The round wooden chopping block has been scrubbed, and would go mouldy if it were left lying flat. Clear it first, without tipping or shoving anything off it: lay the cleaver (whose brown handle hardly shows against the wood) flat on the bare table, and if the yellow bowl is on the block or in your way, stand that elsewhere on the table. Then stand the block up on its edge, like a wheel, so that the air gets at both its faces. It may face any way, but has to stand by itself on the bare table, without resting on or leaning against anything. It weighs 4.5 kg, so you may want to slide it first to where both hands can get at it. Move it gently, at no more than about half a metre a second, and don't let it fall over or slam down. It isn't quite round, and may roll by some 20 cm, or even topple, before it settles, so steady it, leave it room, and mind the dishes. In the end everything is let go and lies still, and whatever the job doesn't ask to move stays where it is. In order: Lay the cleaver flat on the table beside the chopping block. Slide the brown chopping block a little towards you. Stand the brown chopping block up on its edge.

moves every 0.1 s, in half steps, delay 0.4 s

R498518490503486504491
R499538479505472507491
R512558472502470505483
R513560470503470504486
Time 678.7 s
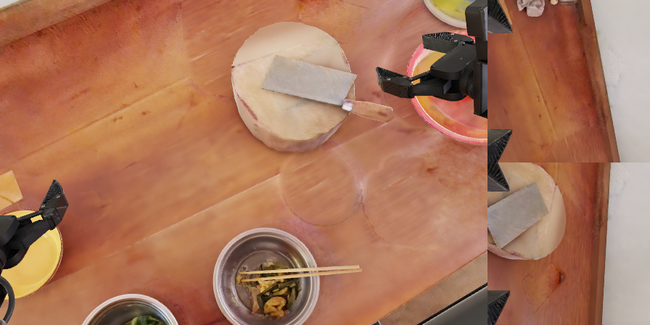C570 R570657361452559565581501559108e618645246 L416656302493559581599498510108e455644187

R512556472504470504482
R510558471504468506487
R510536485501482503492
R510532489501486503487
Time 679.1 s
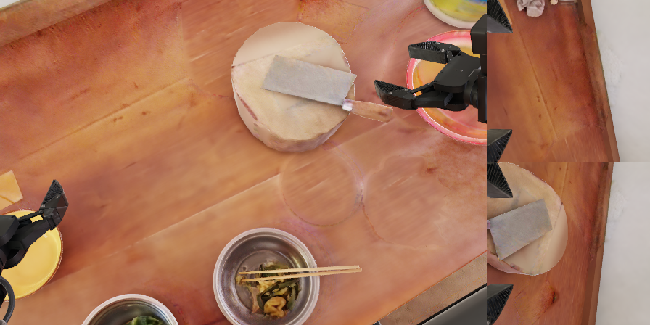C570 R569665356433552553563501578090e625642240 L416656302493559581599498510108e455644187

R501528485504480504490
R504536484503482504492
R501522489499490502500
R502516492499492502490
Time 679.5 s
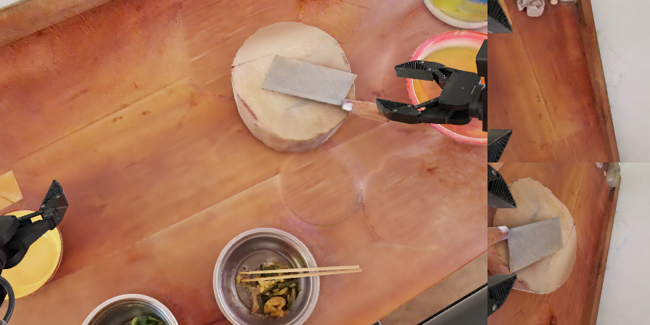C570 R570672352423548543550501587075e629640238 L416656302493559581599498510108e455644187

R499512493503488504490
R499516493501488503493
R498514495502490501500
R498512495502492501500
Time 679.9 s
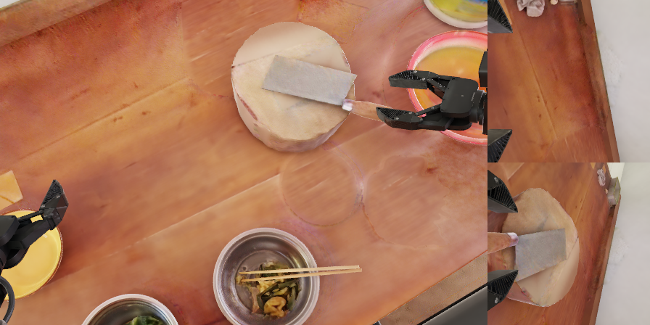C570 R570676350419546537542501591066e630640239 L416656302493559581599498510108e455644187

R499514493501492503500
R500512496501492503500
R498506499
hold
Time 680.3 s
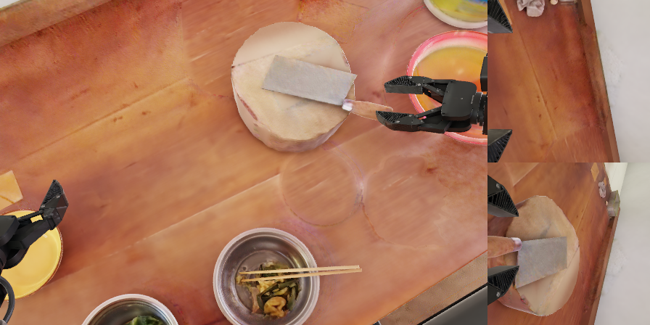C570 R570679348416544531535501594061e631639241 L416656302493559581599498510108e455644187

hold
hold
hold
R494520504
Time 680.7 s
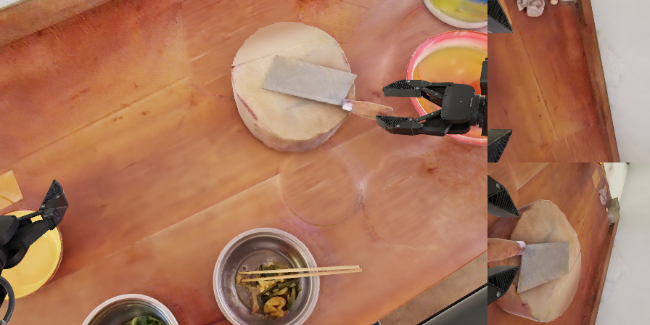C570 R570681348415543529533501594061e630639242 L416656302493559581599498510108e455644187

R490536506500498500500
R490536506
R490526506
R491524504
R491522504
R494520504500498500500
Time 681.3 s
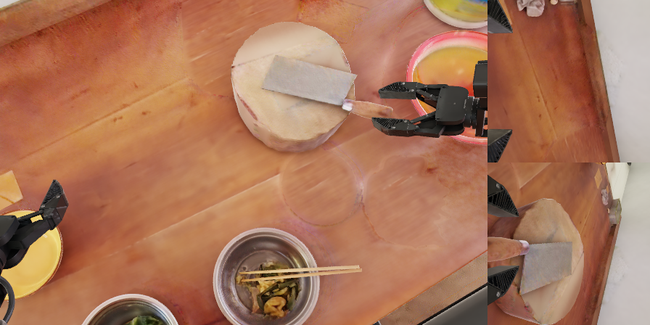C570 R569686349415543528532501595061e629640244 L416656302493559581599498510108e455644187

R494516504
R492514503
R492514503
R493514501
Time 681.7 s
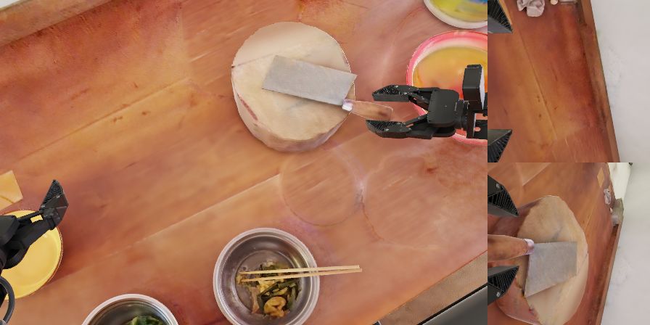C570 R567690350414543528531501595061e627641246 L416656302493559581599498510108e455644187

R496510500
R496504500500500500460
R497502501500500500460
R498502499500500500460
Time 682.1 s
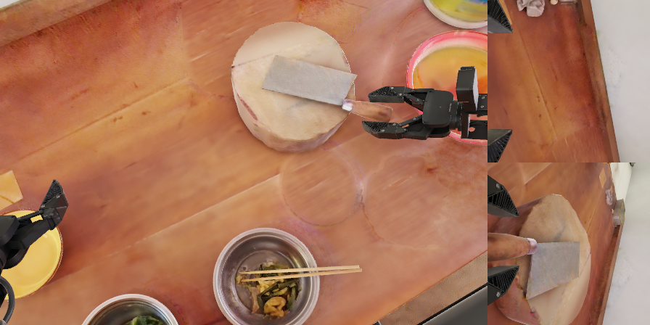C570 R566692350414543527531501595061e626641247 L416656302493559581599498510108e455644187

R498502499500500500467
R498502499500500500468
R498502499500500500468
R498502499500500500468
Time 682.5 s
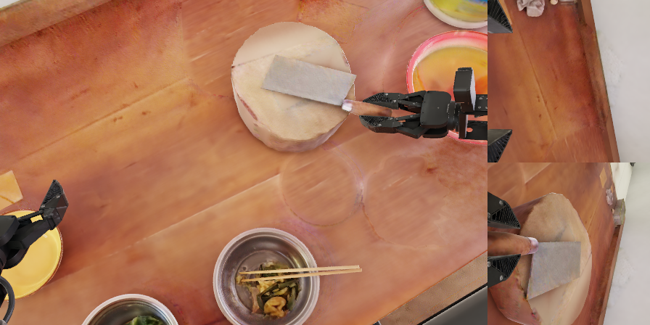C570 R566693350414543528531500595033e626641248 L416656302493559581599498510108e455644187

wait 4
R500482500
R500464500
R512458481
R522456464504496502490
R531474446502492501490
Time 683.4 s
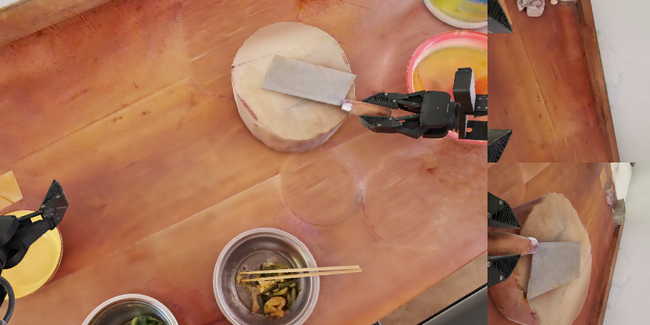C570 R565692350414544527531501595033e627641246 L416656302493559581599498510108e455644187

R535488439502492501490
R531494451503494499490
R530494448500494500490
R531492442502494501490
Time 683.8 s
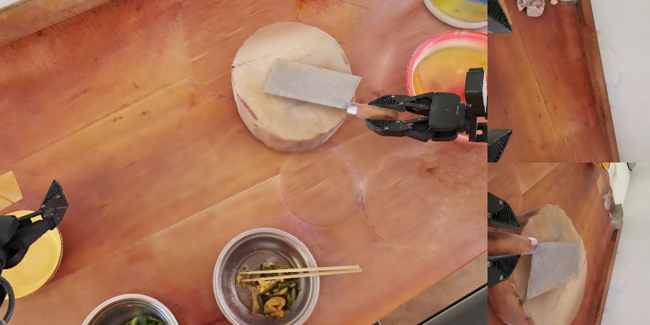C570 R568687343413544524528501596033e630640241 L416656302493559581599498510108e455644187

R529492450502494501490
R529494447502494501490
R530492444502494501490
R528494449502494501490
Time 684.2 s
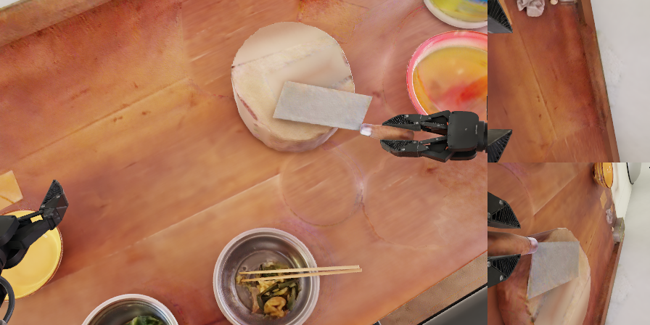C570 R574687331413544520523501597033e634637233 L416656302493559581599498510108e455644187

R529494447502494501490
R530492444502494501490
R529496450500494500490
R528502449502494501490
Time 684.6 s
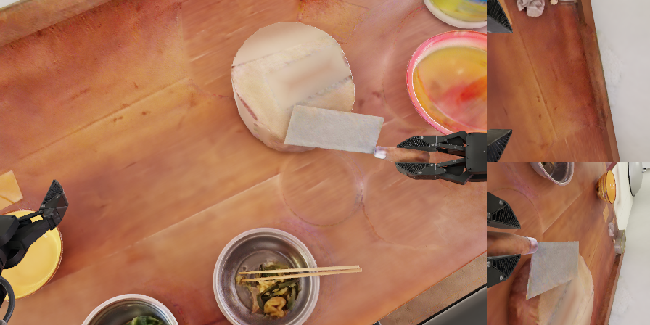C570 R580687319412544516518501598033e636634225 L416656302493559581599498510108e455644187

R529508445502492501490
R527510451499494502490
R520528470
R514550480
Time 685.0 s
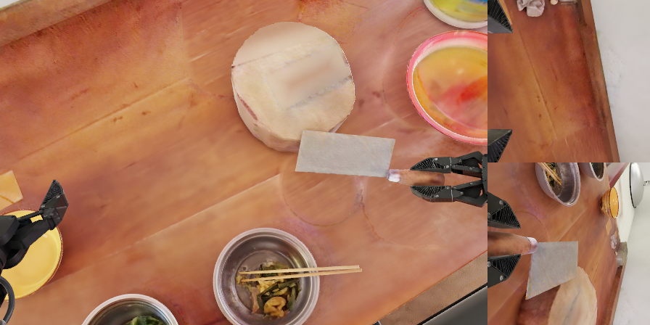C570 R585687308411544512513500599033e638631219 L416656302493559581599498510108e455644187

R505566489
R499566502
R498536508
R498530508
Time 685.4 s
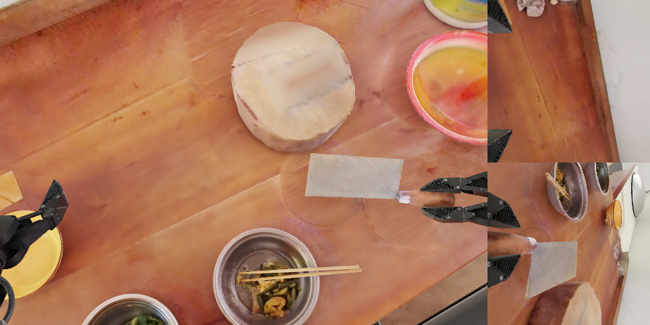C570 R590697299411544509510501599033e636632218 L416656302493559581599498510108e455644187

R500536509
R499540506
R498518508
R498514508
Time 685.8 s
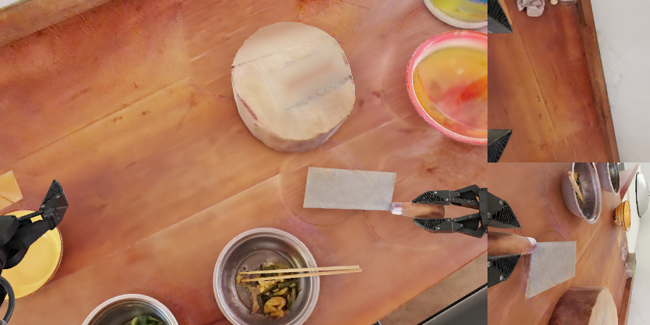C570 R590707299411544509510501599033e633636223 L416656302493559581599498510108e455644187

R499516506
R499516506
R499514506
R500514504
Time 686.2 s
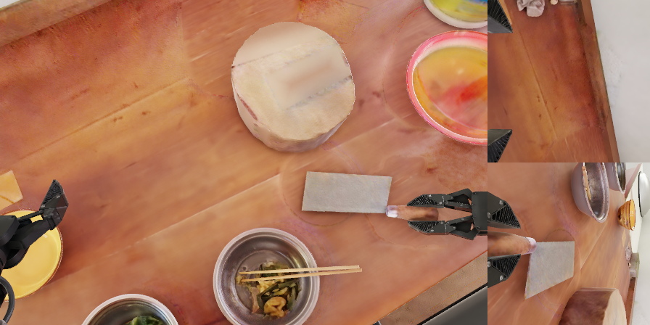C570 R590712299411544509510501599033e631638227 L416656302493559581599498510108e455644187

R501514503
R501514503
R501514503
R501508503
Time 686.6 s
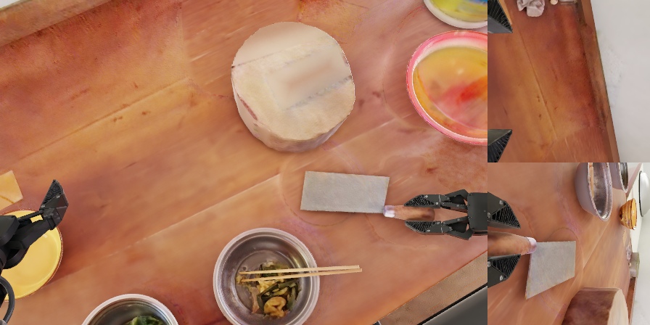C570 R589716300410543509511501599033e629640231 L416656302493559581599498510108e455644187

R501502503501498498526
R502502501501500498526
R502502501500500500523
R504498502500500500510
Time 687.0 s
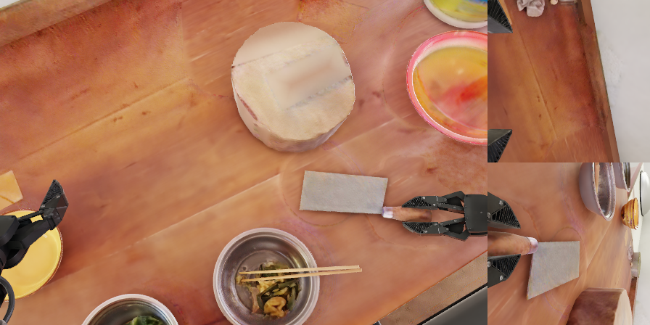C570 R589718300410543509510500599034e628641233 L416656302493559581599498510108e455644187

R503498504
R503498504
hold
hold
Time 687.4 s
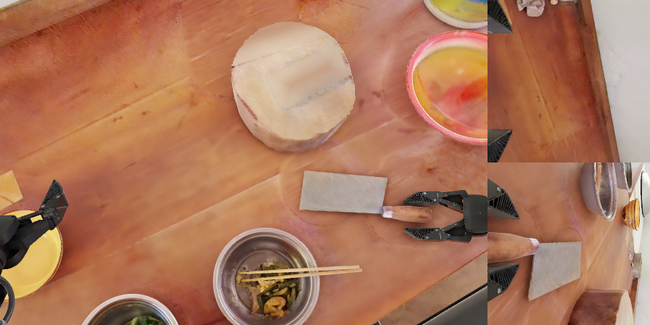C570 R589718300410543509510501599057e628641234 L416656302493559581599498510108e455644187

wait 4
R500470500 L514508507499506502492
R500440500 L527514513497510505492
R503426495 L534520517496512504493
R503428495 L534520517496512504488
R502428496 L531518518496512507491
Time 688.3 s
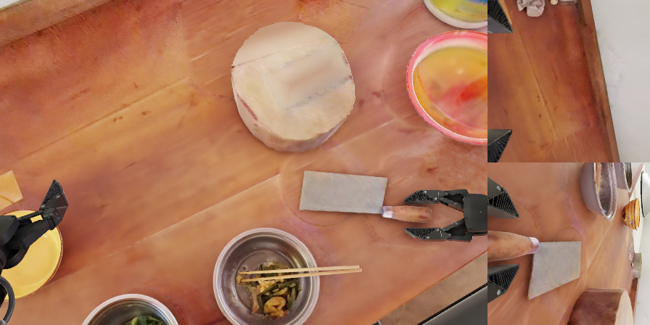C570 R589716300410543509510501599058e630639231 L417656302493559581600499509107e455644187

R501428498 L531516518496512507494
R495436515498502499500 L534518517497514505490
R489442535496506500500 L533518519497514505492
R485446539496506500500 L532520516496512507494
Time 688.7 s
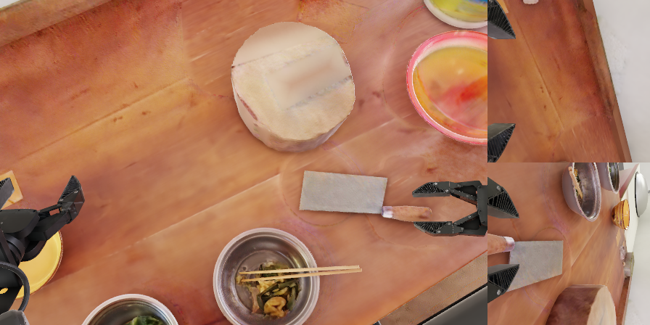C570 R589699301410543509510501599058e635634221 L425660306498561579600503500094e453643187

R480464548496510500505 L533518519496512507489
R476482562493512501505 L533516519497514505491
R471488566492512503500 L533516519497512505493
R468488569492512503505 L531518518497512505490
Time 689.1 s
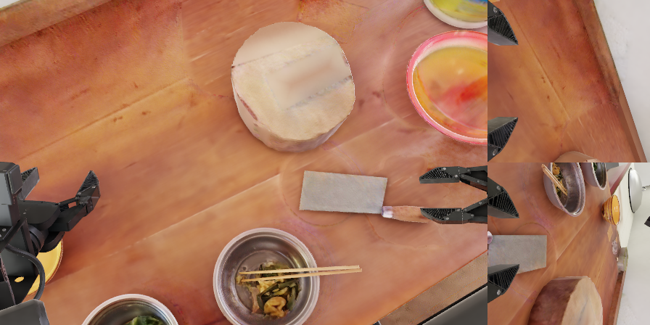C570 R587689306410543511514504599058e638631219 L431664309502563578599506492085e452642187

R468492569492512503500 L535516520497514505492
R468492569492512503500 L531516518496512507494
R468492569492512503500 L534516517497512505490
R468492569492512503500 L534518517497514505491
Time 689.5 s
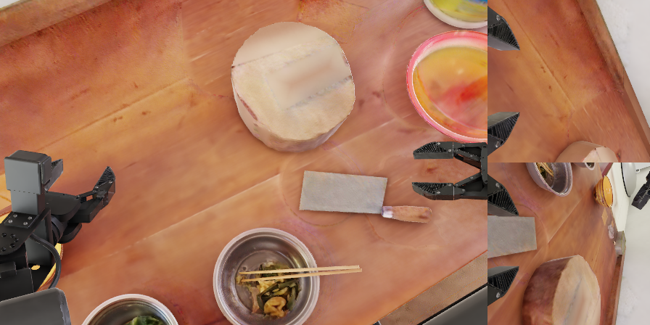C570 R582687319412544517524510597063e637633224 L438667312507565576598509483076e450641188

R470492570492512503500 L531518518496514507493
R470494570492512503506 L533516519497512505490
R470494570492512503506 L535516520497512505491
R468492569492512503505 L533518519497514505494
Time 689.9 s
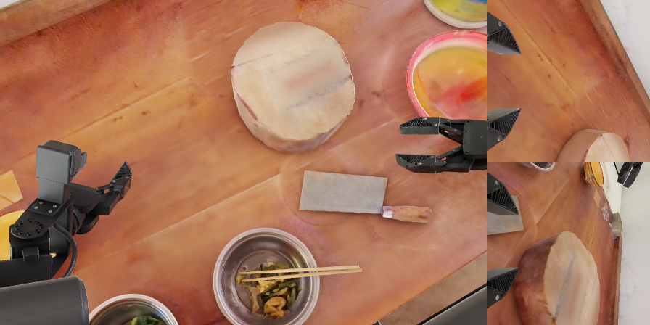C570 R577686333413544522533517593066e635636233 L444671315510567573596513475064e447641191

R468492569492512503505 L533516519497514505490
R467492571492512503500 L532516516496512507491
R467492571492512503500 L534516517496512507493
R467492571492512503500 L533518519497514505490
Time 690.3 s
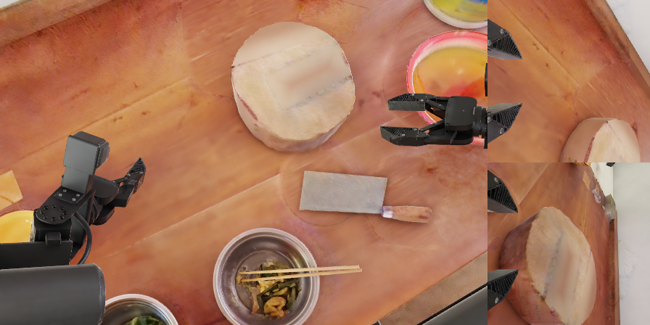C570 R571686348415544528542525587072e630639244 L451675319515570570592516465054e445639195

R467492571492512503500 L533518519497514505492
R468492569492512503500 L531518518497512505494
R468492569492512503506 L536516518497514505490
R465492570492512503506 L536516518497514505491
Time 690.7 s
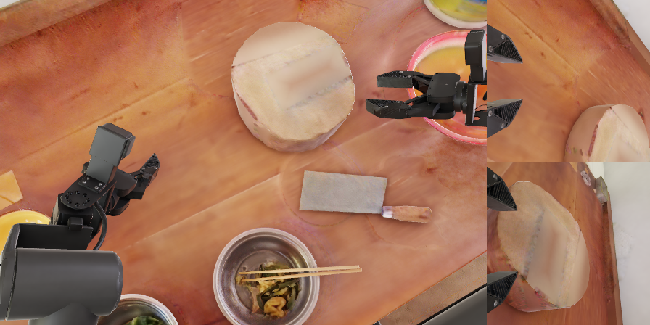C570 R566685360417545533549530582075e625640254 L457678322517572568589518458045e444639199

R465492570492514503505 L536516518497512505494
R465492570492514503505 L536516518497512505490
R466492568492512503500 L538516519497514505491
R468492564492510503500 L533514519497512505493
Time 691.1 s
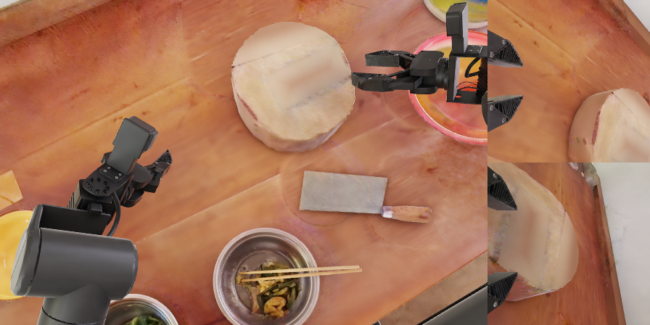C570 R560684376420547538557537574079e617640267 L464682325520574564583521449033e443638205

R477492542495506502500 L522508513498508504500
R481494533496506503500 L520506510499508502491
R484500532496506500500 L518508509499508502492
R482498531496506500500 L518508509499506502494
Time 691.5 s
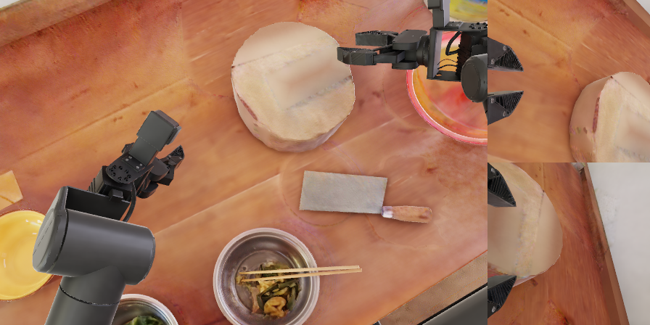C570 R556684388423548542562541567083e610637276 L470686328522576561579523443024e443637209

R484494528 L516506508499504502500
R486498520497502501500 L514504507499504502500
R487498516497502501500 L511504505
R488498514497504501500 L509504504500504500500
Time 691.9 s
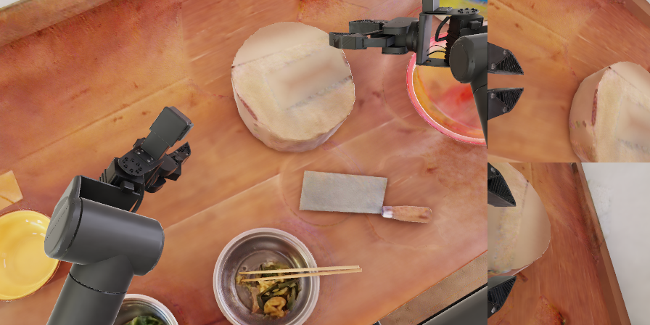C570 R553683394425549544565543563083e605634283 L473687330523577559576523439017e443636213

R491500513 L509504504
R491500513 L509502504499504502500
R491498513499502502500 L511502505
R492498507 L507500504
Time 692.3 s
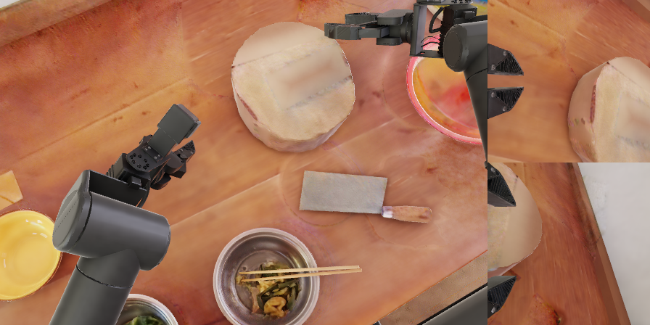C570 R551683398425549545566545560083e602631287 L475688331524578558575523438016e444636215

R495500502
hold
hold
hold
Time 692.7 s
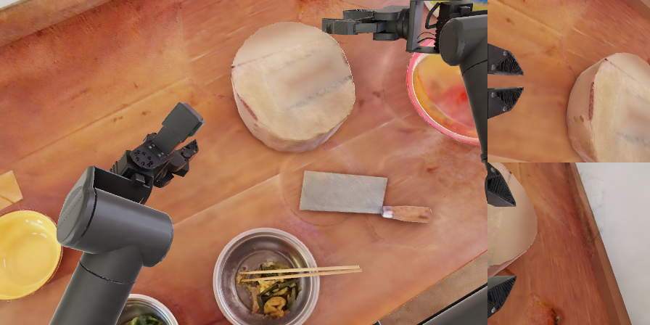C570 R550683400426549545566546559083e601630289 L476688331524578557573524436016e444636215

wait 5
R494526495
R489554490498500499500
R485568481
R483564480
R481542479
R481524475
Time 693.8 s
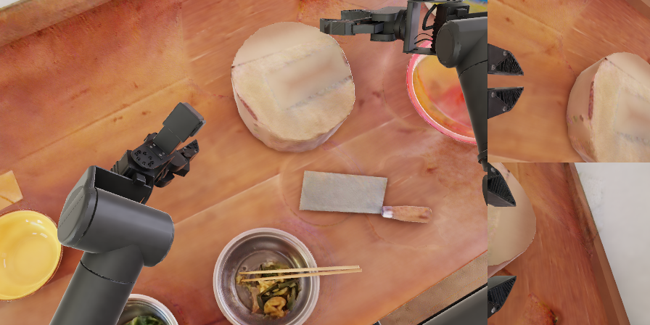C570 R549688400426549546566546559083e599631289 L476688331524578557573524436016e444636216

R481508479
R485506481
R484502483499498502500
R478500482497496505500e511502496
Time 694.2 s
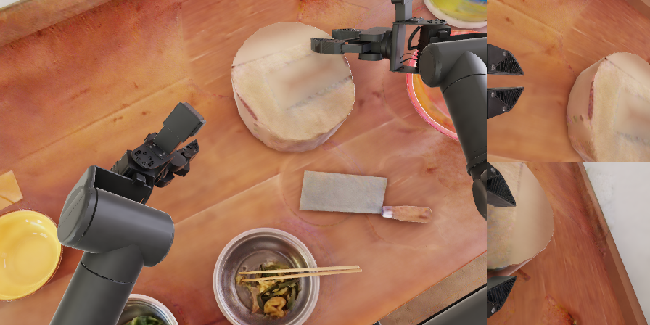C570 R546696396426549545566546559083e597632287 L476688331524578557573524436016e444636216

R472500479496494507500e509498500
R467500477497490505500
R462500477497492505500
R458500477496490507500
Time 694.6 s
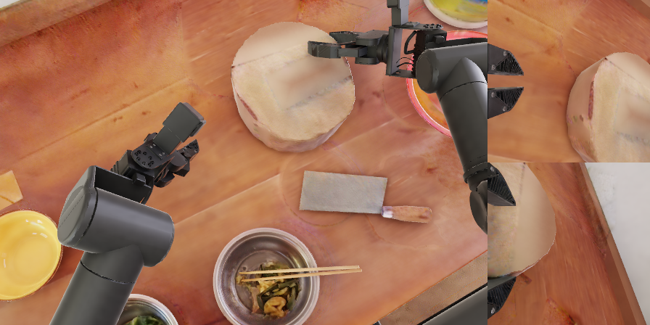C570 R545696396427549547568545558085e598634285 L476688331524578557573524436016e444636216

R453500474496490507500
R446500473496490507500
R438500471497488505509
R431500468496486507500
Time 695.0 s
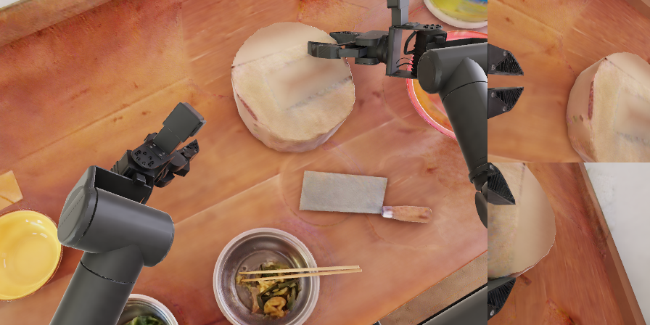C570 R545696395426549546567545559087e599634285 L476688331524578557573524436016e444636216

R421498465496486507500
R418498463494484508500e487498504
R417498461494484508500e487494507
R421500461496484507500
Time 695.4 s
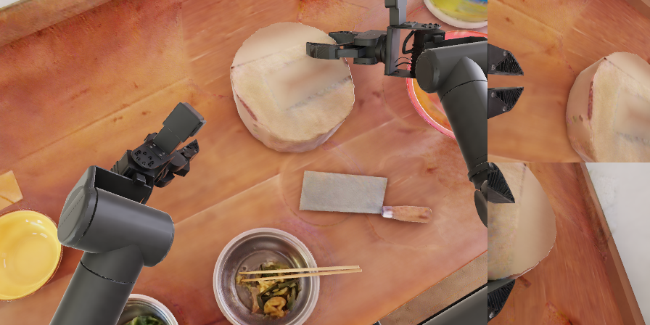C570 R543696395425549545566544561091e598633286 L476688331524578557573524436016e444636216

R434498467497486505500
R437498469497486505500
R434498467496486507500
R432498466496486509500
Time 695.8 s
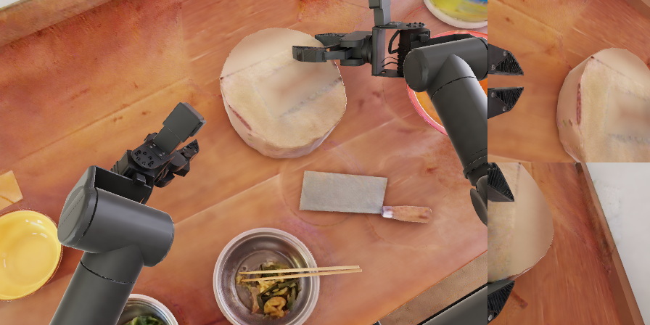C570 R534696392423549540562545564092e596632287 L476688331524578557573524436016e444636216

R438498467494488508500
R446498469495490506500
R465500476497494505500
R478502482498496504500e506500501
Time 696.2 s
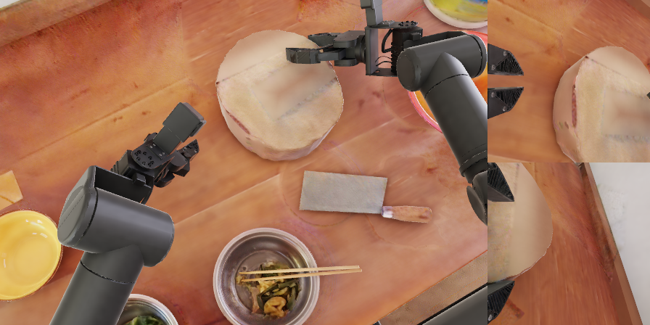C570 R530696392422549538560545567092e595631288 L476688331524578557573524436016e444636216

R484504487497496501500e507496504
R489506490
R495506493498498499500
R495506493
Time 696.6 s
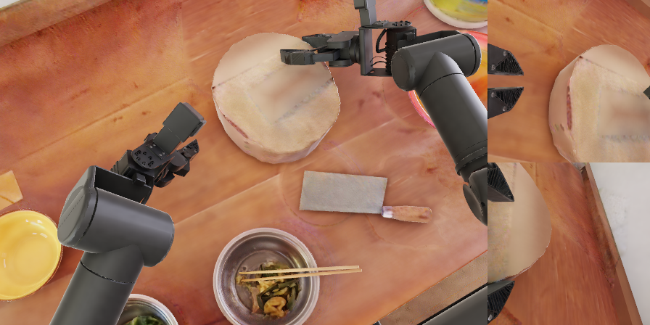C570 R528696391421549537559545566092e594631289 L476688331524578557573524436016e444636216

R497506496
R499504502
R499504506
R501502507
